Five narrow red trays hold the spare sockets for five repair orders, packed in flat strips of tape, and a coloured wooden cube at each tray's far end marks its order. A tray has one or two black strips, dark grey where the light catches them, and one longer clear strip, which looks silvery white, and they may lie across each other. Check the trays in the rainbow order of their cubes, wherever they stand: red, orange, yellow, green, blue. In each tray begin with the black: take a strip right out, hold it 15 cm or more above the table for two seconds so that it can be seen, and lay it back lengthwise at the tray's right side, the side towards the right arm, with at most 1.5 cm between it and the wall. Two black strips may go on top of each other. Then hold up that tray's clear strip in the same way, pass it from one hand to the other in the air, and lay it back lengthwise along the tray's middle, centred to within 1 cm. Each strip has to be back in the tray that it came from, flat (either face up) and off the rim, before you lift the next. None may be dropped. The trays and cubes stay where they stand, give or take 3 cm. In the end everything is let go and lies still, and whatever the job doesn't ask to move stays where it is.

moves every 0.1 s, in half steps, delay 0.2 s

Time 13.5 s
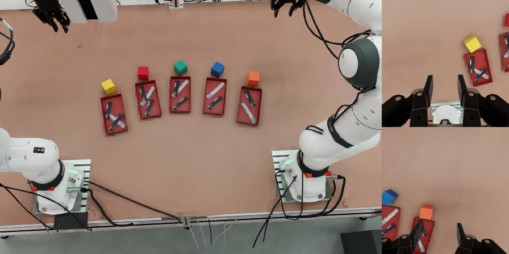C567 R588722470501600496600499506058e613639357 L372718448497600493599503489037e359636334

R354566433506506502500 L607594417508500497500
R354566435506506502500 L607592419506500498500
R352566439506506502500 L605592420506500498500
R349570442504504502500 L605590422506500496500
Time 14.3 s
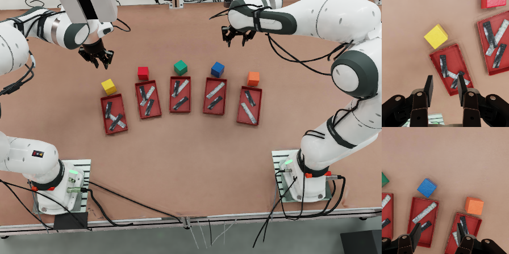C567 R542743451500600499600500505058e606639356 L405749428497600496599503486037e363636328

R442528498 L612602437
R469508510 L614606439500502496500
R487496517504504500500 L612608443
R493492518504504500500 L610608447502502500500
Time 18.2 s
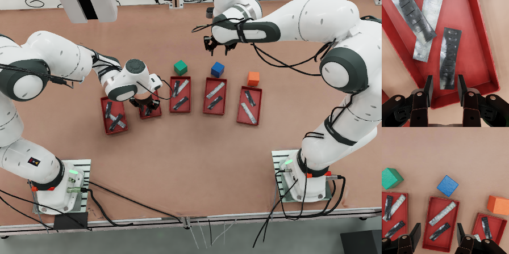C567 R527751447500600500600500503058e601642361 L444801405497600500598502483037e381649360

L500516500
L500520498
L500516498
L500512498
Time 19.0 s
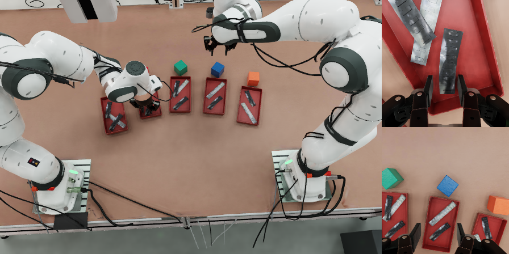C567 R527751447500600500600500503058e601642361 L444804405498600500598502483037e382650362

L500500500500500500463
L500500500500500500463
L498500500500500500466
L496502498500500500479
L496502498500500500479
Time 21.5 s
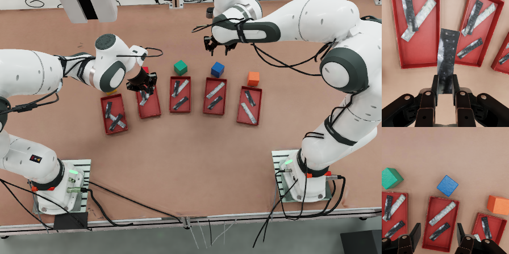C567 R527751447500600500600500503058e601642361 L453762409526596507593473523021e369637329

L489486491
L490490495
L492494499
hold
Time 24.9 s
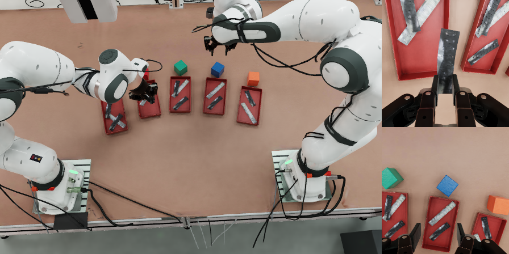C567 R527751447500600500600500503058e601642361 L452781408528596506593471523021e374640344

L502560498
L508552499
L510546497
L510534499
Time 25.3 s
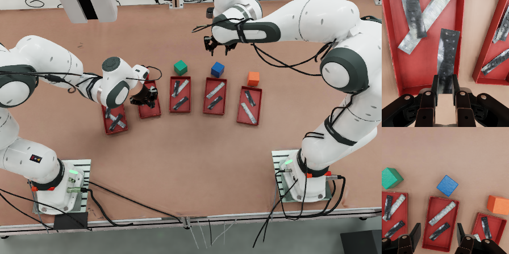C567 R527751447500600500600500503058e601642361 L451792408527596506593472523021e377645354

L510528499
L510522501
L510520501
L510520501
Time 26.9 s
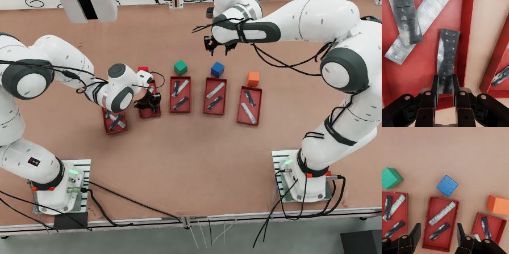C567 R527751447500600500600500503058e601642361 L453802408527596506593472523021e382651362

hold
hold
hold
hold
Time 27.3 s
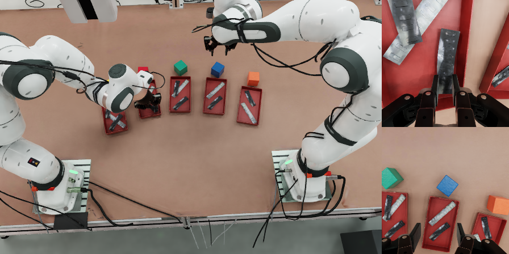C567 R527751447500600500600500503058e601642361 L454802408527596506593472523021e383651362

hold
hold
hold
hold
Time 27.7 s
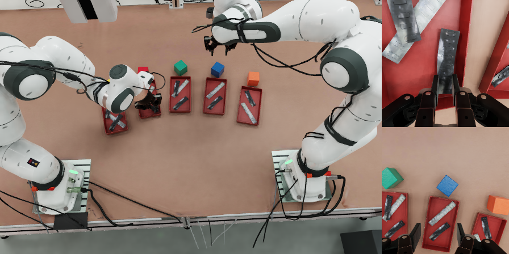C567 R527751447500600500600500503058e601642361 L454802408527596507593472523021e383651362

hold
L496498498500502500514
L494498498500502500506
L494498498500502500506
L494498498
L492482498
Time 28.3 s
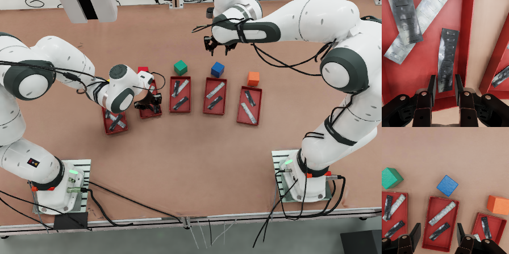C567 R527751447500600500600500503058e601642361 L454802408527596507593472523028e383651362

L492464498
L486430497498500506500
L480398497497502512500
L458390529495502522500
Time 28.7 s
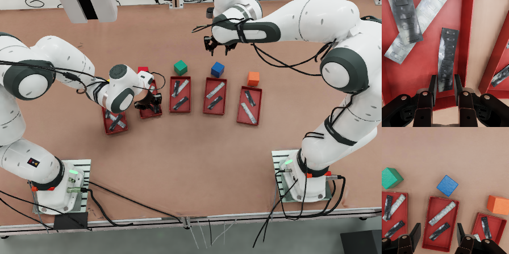C567 R527751447500600500600500503058e601642361 L454802408527596506593472523027e383650361

L438392562496500528500
L422428595496498532508
L419466613494498532508
L431498606492500530507
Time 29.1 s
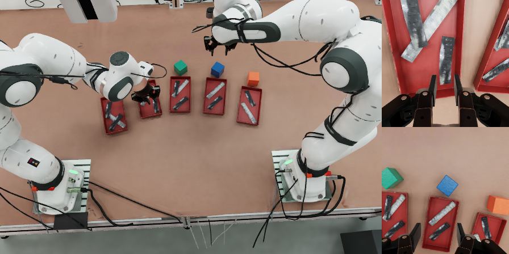C567 R527751447500600500600500503058e601642361 L449790414518598504596481522027e379646355

L446516597490500525500
L467524572491500519500
L483524555491500515500
L496516530493500510500
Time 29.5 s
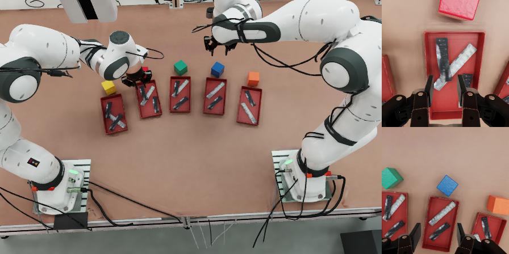C567 R527751447500600500600500503058e601642361 L436788431503600503597497523035e377647358

L503506514496500506500
L506498502
L504494496
L502492496
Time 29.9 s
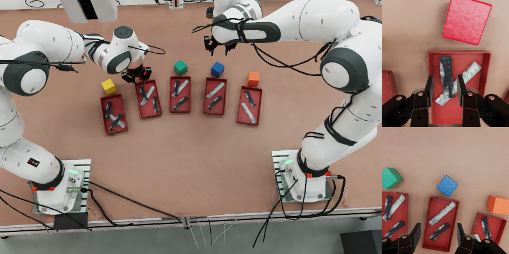C567 R527751447500600500600500503058e601642361 L435791436500600501597500523035e379650363

L502492496
L502492498
L500494498
L500496500
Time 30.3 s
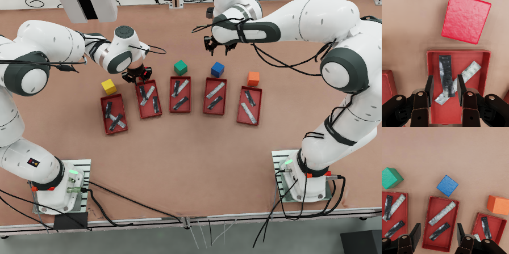C567 R527751447500600500600500503058e601642361 L435790435499600500597501523035e379650363

hold
hold
hold
hold
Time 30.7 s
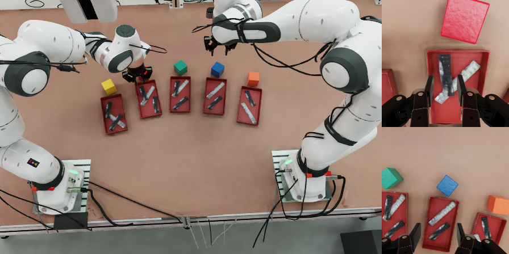C567 R527751447500600500600500503058e601642361 L436790436499600500597501523035e379650362

hold
L505502484498492500500
L512504469498484502500
L519514453498476502500
L524524443500474500500
L515540455500482500500
L504548472500490498500
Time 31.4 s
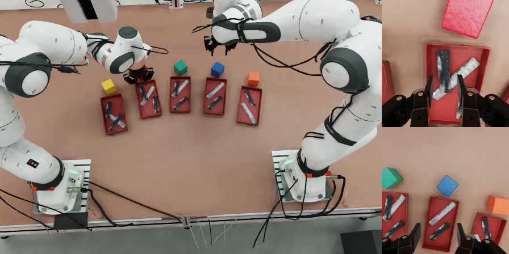C567 R527751447500600500600500503058e601642361 L438790432498600499595503531035e380650362

L499546490
L496544502
L498542504
L502532502
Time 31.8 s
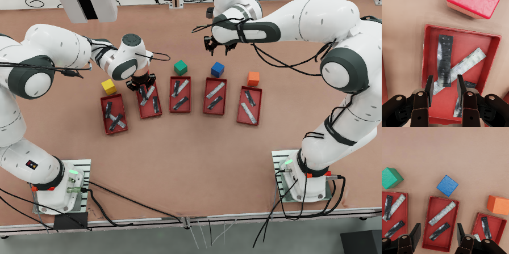C567 R527751447500600500600500503058e601642361 L439795427497600498593504536035e382651362

L500524500
L498516500
L498512500
L498510500
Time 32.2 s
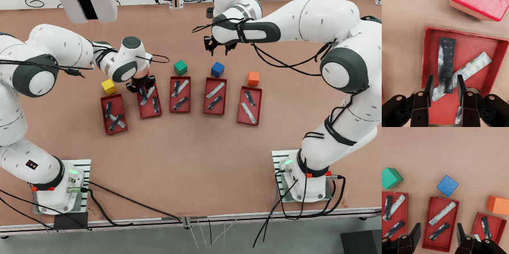C567 R527751447500600500600500503058e601642361 L438799427497600497593504537035e383652364

L498510500
L498510498
L500516500
L500520500
L498522498
L498524498
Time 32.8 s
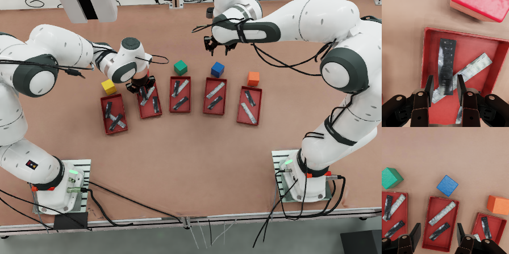C567 R527751447500600500600500503058e601642361 L438799427498600498593503537035e383652364

L500520498
L500514500
L502508500
hold
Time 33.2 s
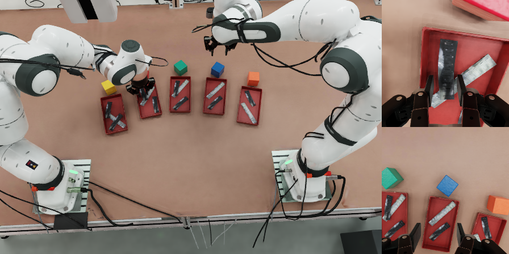C567 R527751447500600500600500503058e601642361 L438802427498600498593503537035e384653365

hold
hold
L502502502502500500464
L500502500500500500465
L500502500500500500467
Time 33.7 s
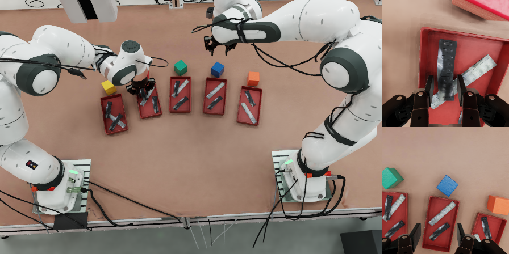C567 R527751447500600500600500503058e601642361 L438803427498600499593502537034e384653365

L498502498500500500479
L498502498500500500479
L498502498500500500479
L498488498
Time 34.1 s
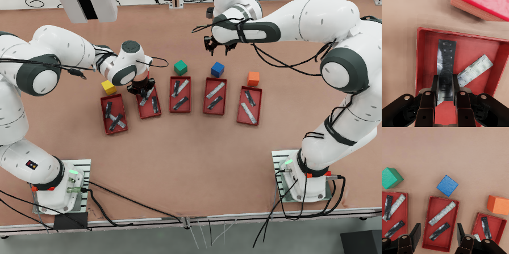C567 R527751447500600500600500503058e601642361 L438803427498600499593502537021e384653365

L498472498
L505440490500502496490
L513406481502504492490
L524374463505508484490
L530352444505510478490
L526342430506514474490
L519344425506516472490
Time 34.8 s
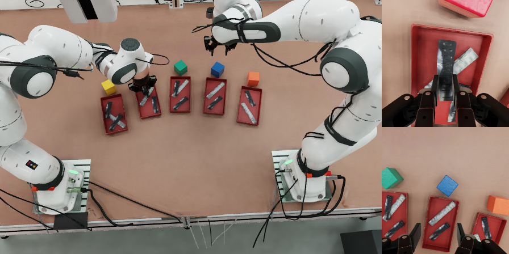C567 R527751447500600500600500503058e601642361 L444793426504600502594496535021e381649359

L515350427508516472490
L512358431508514472490
L510380442507512476490
L507398450507512480490
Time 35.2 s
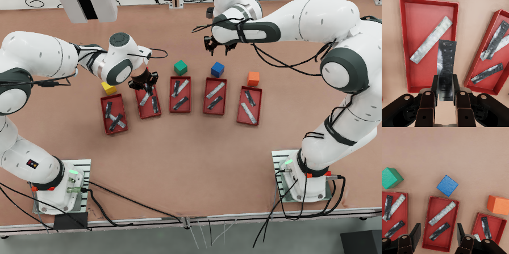C567 R527751447500600500600500503058e601642361 L449775418516599504594483529021e375641346

L498430464505508486490
L496456474501506492490
L493474480498504496490
L495482484498504496490
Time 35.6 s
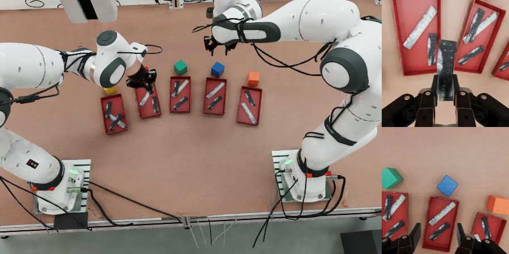C567 R527751447500600500600500503058e601642361 L451763413525597507593474525021e369637334

L497484486498504496490
L499482486498504496490
L497482488
L495484490
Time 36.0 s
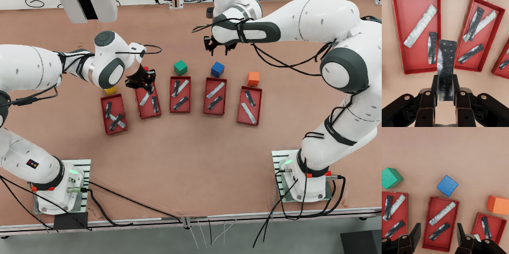C567 R527751447500600500600500503058e601642361 L451762412526596507593473524021e369637332

L494488496
L494494500
L496500502
L500504502
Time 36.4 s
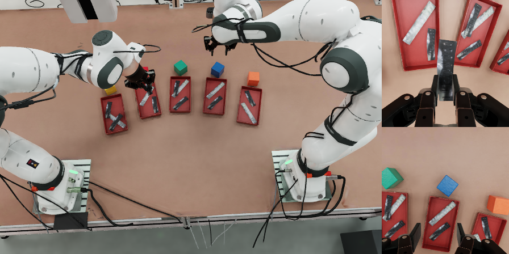C567 R527751447500600500600500503058e601642361 L451760411527596507593472523021e368637330

L502504502
L504504502
L504504502
L504504502
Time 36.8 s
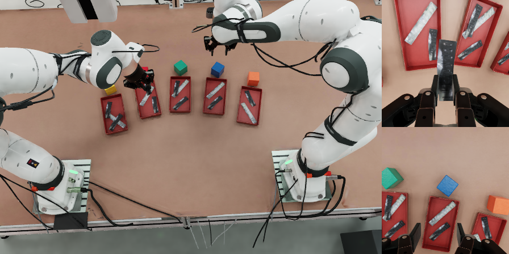C567 R527751447500600500600500503058e601642361 L450760411527596507593473523021e367636329

L504504502
L504504502
L504504502
L504504502
L504502502
L504502502
L504504502
L504502502
L504502502
L504502502
L504500502
L506500502
L506498504
L504498502
L504500502
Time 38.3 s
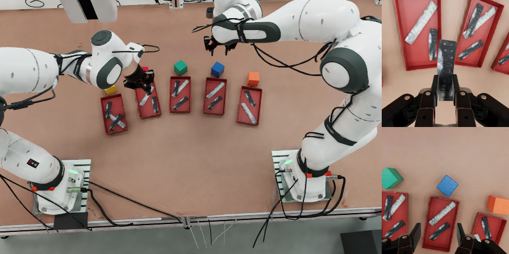C567 R527751447500600500600500503058e601642361 L450760410527596506593473523021e367636329

hold
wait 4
L500524500
L500548500
L498578500
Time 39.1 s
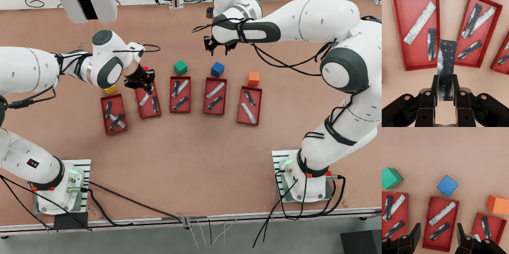C567 R527751447500600500600500503058e601642361 L451760411527596506593472523021e368637330

L496600496
L494606496
L494606494
L496604494
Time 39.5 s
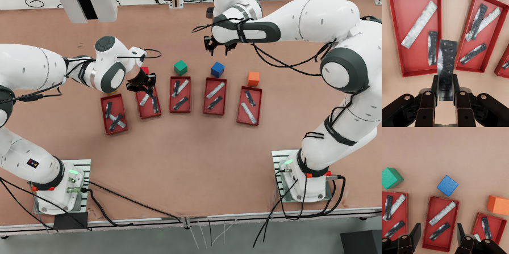C567 R527751447500600500600500503058e601642361 L451769411527596507593472523021e371638336

L496598494
L497572492
L499564492
L502554494
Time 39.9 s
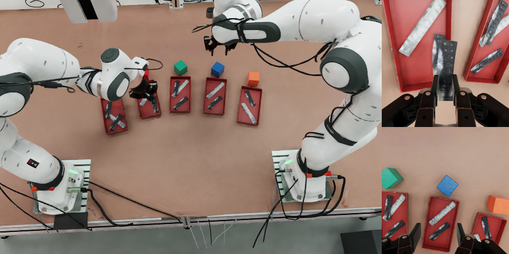C567 R527751447500600500600500503058e601642361 L451785411527596506593472524021e377642347

L504546496
L506542496
L506532498
L510526499
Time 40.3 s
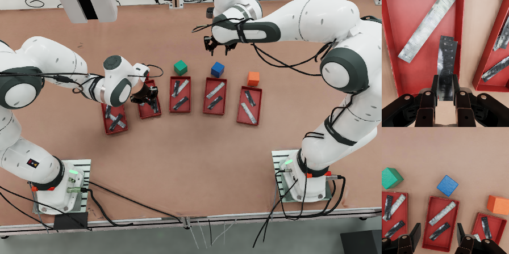C567 R527751447500600500600500503058e601642361 L451793411527596506593473524021e380646354

L512520499
L512518499
L512518499
L508514499
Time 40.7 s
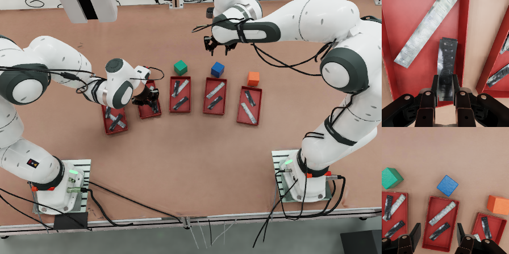C567 R527751447500600500600500503058e601642361 L451798411527596506593473524021e382648358

L506510500
L506506500
L504502502
hold
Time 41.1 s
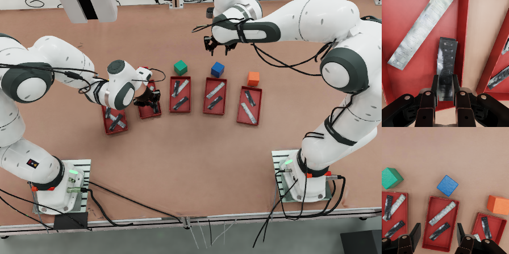C567 R527751447500600500600500503058e601642361 L453800411527596506593472524021e383650360

L500504500
L498508500
L498508500
L498506500
L498504500
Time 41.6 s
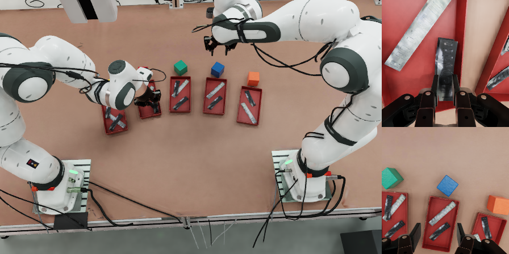C567 R527751447500600500600500503058e601642361 L453800411527596506593472524021e384650360

hold
hold
hold
hold
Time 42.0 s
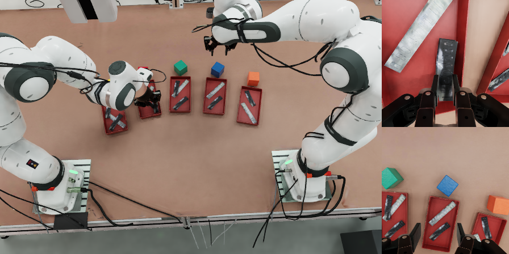C567 R527751447500600500600500503058e601642361 L453801411527596506593472524021e384650360

hold
hold
hold
L496498498500498500514
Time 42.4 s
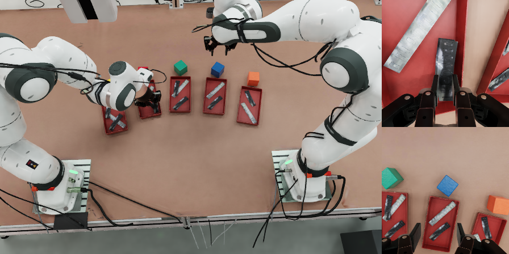C567 R527751447500600500600500503058e601642361 L453801411527596506593472523021e385650360

L494498498500498500506
L494498498500498500506
L494498498
L492480496
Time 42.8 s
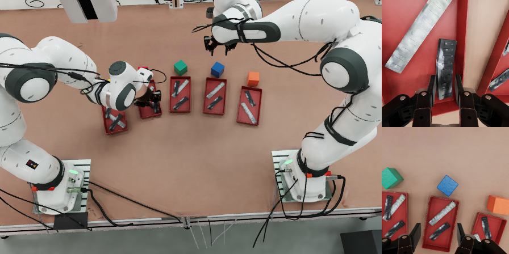C567 R527751447500600500600500503058e601642361 L453801411527596507593472523028e385650360

L490460495
L488436495500510506500
L484412493499522510500
L478402501501536518500
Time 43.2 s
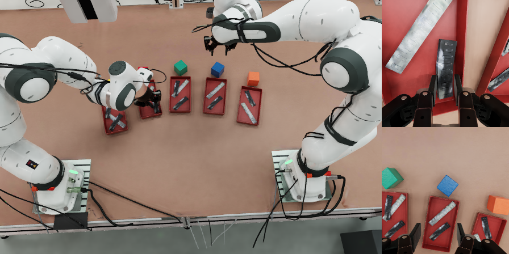C567 R527751447500600500600500503058e601642361 L453800412527596507593472523027e384649358

L475398510503546520500
L472424532503550522508
L471452550502552524508
L470484564502552524508
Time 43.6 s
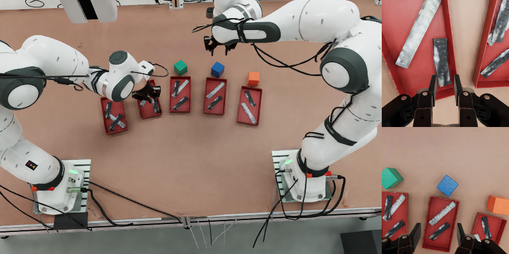C567 R527751447500600500600500503058e601642361 L452790413522598503597478507027e381645353

L473506572500552524500
L479522577500552524500
L483532581498552524500
L485536575499546522500
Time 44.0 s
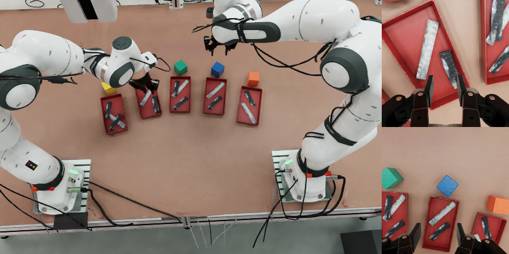C567 R527751447500600500600500503058e601642361 L448785421512599502597489481036e379645353

L487532571499540520500
L489522551499526516500
L490512533499514512500
L491504519499506508500
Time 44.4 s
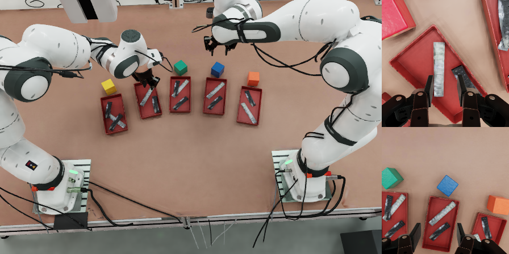C567 R527751447500600500600500503058e601642361 L447789430503600501591497459036e382649360

L489500511500504506500
L487498509500504506500
L487498509500504506500
L489498509
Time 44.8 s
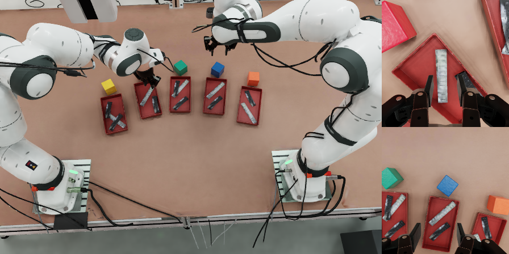C567 R527751447500600500600500503058e601642361 L447790432501600500590499456036e383651362

L494500508
L496502504
hold
L504504498
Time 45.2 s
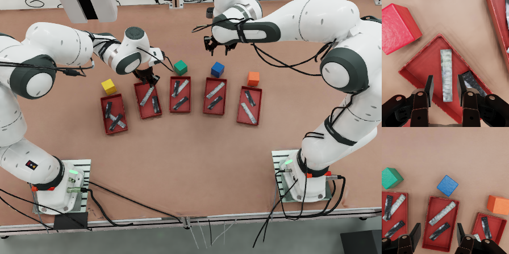C567 R527751447500600500600500503058e601642361 L445789433499600501589501455036e383651362

L504502496
L504500498
hold
hold
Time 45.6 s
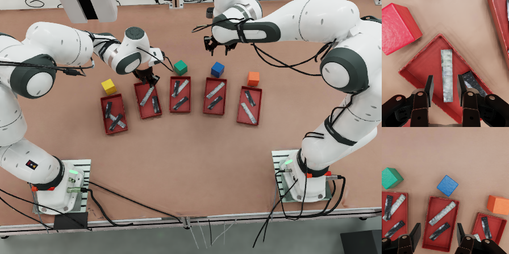C567 R527751447500600500600500503058e601642361 L445790433499600500589501454036e383651363

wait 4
L500516498
L500532498500498500500
L500548496
L502556498
L506554500
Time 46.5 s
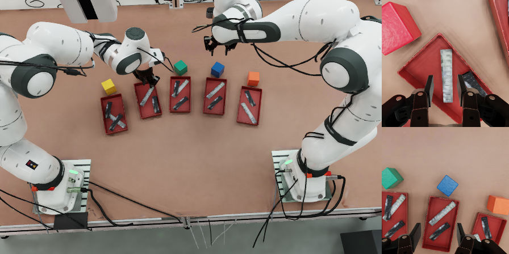C567 R527751447500600500600500503058e601642361 L445792433498600499589501455036e384652364

L506546502
L506536506
L505522508
L503512508
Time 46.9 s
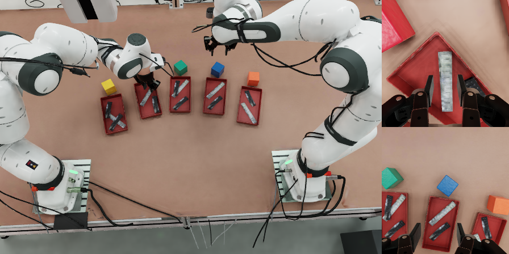C567 R527751447500600500600500503058e601642361 L445799432499600498589501455036e385655367

L501506508
L502504506
L500504506
L500504506
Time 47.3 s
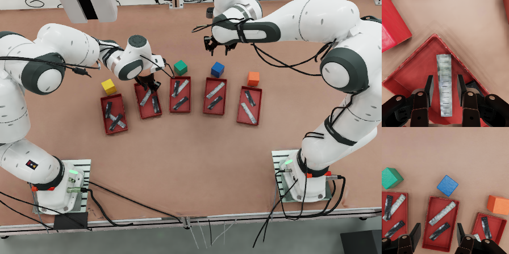C567 R527751447500600500600500503058e601642361 L445801432499600498589500455036e386656368

L500504506
L501508508
L501514508
L500520504
L498522500
L500518500
L500512500
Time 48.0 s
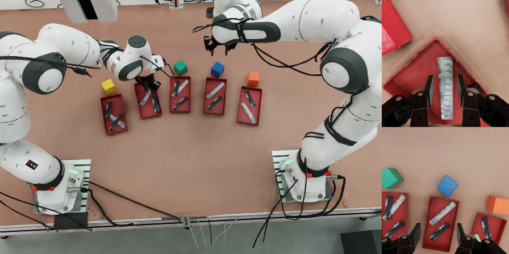C567 R527751447500600500600500503058e601642361 L445802432499600499589500455036e386657369

L500506502
hold
hold
hold
